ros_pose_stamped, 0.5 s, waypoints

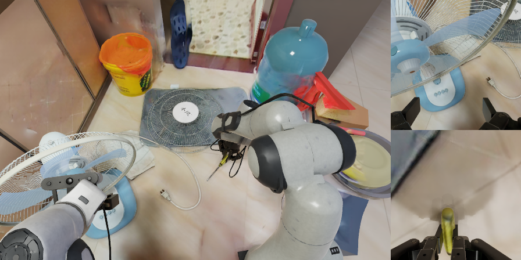R 464 -190 18, -21 22 -95, -80 -60 3, 17. L 244 286 395, 48 1 -88, -1 -100 -2, 88. Camera 19 33 1080, 51 -8 -86, -16 -99 0
right_pose: {position: {x: 0.4638, y: -0.1898, z: 0.0182}, orientation: {x: -0.884, y: 0.442, z: 0.144, w: 0.055}}
right_gripper: {position: 0.0167}
left_pose: {position: {x: 0.2442, y: 0.2857, z: 0.3946}, orientation: {x: -0.969, y: 0.007, z: -0.246, w: 0.009}}
left_gripper: {position: 0.0878}

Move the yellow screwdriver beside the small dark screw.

right_pose: {position: {x: 0.4749, y: -0.2275, z: 0.0538}, orientation: {x: -0.896, y: 0.416, z: 0.146, w: 0.047}}
right_gripper: {position: 0.0003}
